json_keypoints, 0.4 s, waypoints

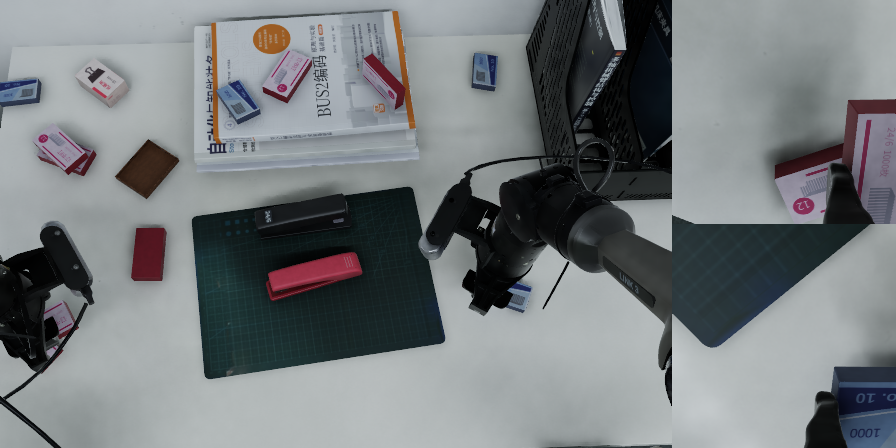R 253 -210 56, 0 0 -100, 85 -53 0, 53. L 203 322 63, 1 0 -100, -86 -50 -1, 36. Camera -3 -10 854, 38 -2 -93, -3 -100 0
{"right": {"points": [252.5, -209.8, 175.8, 221.7, -190.6, 55.7, 283.6, -229.6, 55.9]}, "left": {"points": [201.3, 322.1, 183.0, 178.6, 308.1, 62.7, 226.9, 336.3, 63.3]}}

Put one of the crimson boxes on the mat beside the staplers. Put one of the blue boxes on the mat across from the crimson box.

{"right": {"points": [274.7, -152.0, 171.2, 241.0, -147.6, 51.3, 307.3, -157.7, 51.1]}, "left": {"points": [229.4, 257.8, 192.0, 218.9, 236.6, 71.8, 248.7, 276.8, 72.5]}}
